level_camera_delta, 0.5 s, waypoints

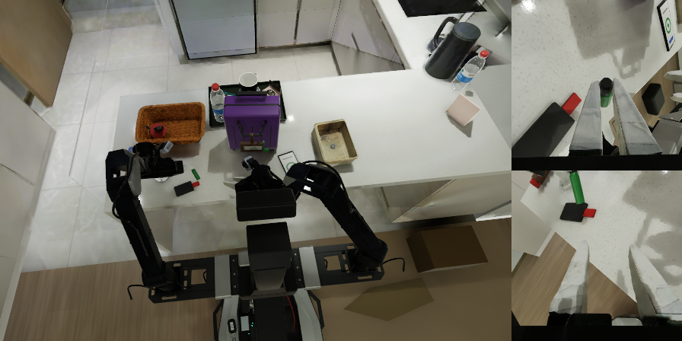R -115 976 456, -79 46 41, 60 48 63, 36. L -279 974 514, 71 60 37, 69 -69 -20, 11. Camera 1065, -2 89 46, 100 2 0

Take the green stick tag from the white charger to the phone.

R495503503499500500501 L583516497455493473489
